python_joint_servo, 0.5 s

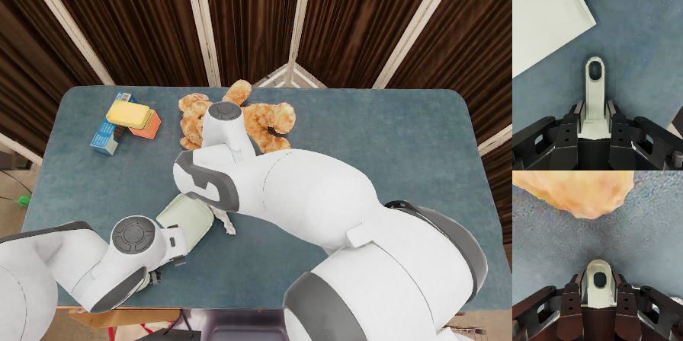R joints 22 39 14 -104 9 137 18, 495 137 25, -21 16 -96, -60 -80 0, 30. L joints 25 -1 -18 -171 43 163 -12, 274 276 26, -7 19 -98, -93 -36 0, 26. Camera 228 -1 863, 37 2 -93, 7 -100 0
right.servo_j([0.375, 0.684, 0.236, -1.814, 0.154, 2.387, 0.316])
right.gripper.move(0.030)
left.servo_j([0.431, -0.015, -0.314, -2.989, 0.749, 2.847, -0.202])
left.gripper.move(0.026)

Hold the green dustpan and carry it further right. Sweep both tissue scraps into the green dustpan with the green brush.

right.servo_j([0.339, 0.547, 0.232, -1.929, 0.179, 2.370, 0.327])
right.gripper.move(0.000)
left.servo_j([0.189, -0.247, -0.192, -3.014, -0.040, 2.708, 0.508])
left.gripper.move(0.000)
